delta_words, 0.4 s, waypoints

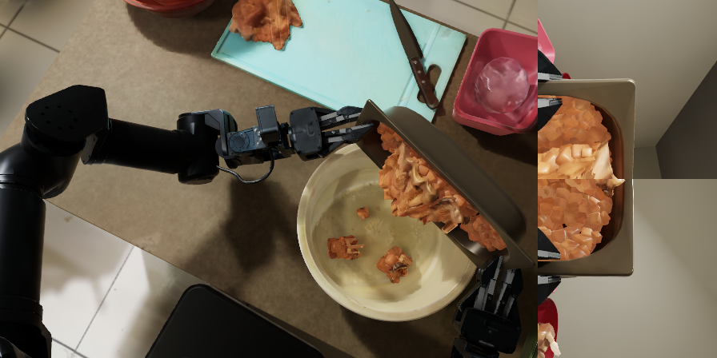R 365 682 35, 32 -21 93, 94 -8 -34, 16. L 161 684 277, 96 -22 16, 17 5 -98, 17. Camera 902, 0 97 25, 100 0 0

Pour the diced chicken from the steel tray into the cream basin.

R left 3 down 4 near 2 tipaway 5 cw 1 tipright 6 close 16 L left 1 down 3 near 3 tipaway 4 tipright 6 close 17
